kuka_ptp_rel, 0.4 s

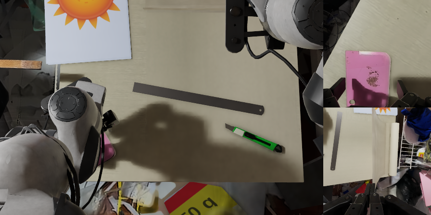R joints 26 -46 16 -141 -12 105 -22, 304 -192 437, 37 -21 -91, 80 -42 42, 3. L joints -21 10 -7 -158 6 168 -37, 335 197 23, 0 0 -100, 4 -100 0, 88. Camera 55 153 1309, 20 -11 -97, -47 -88 0

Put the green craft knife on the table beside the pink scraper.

R: GRIP(0.0)
L: PTP_REL {A1 -5.71, A2 0.61, A3 -2.51, A4 1.48, A5 1.14, A6 -0.94, A7 -14.34}
L: GRIP(88.4)
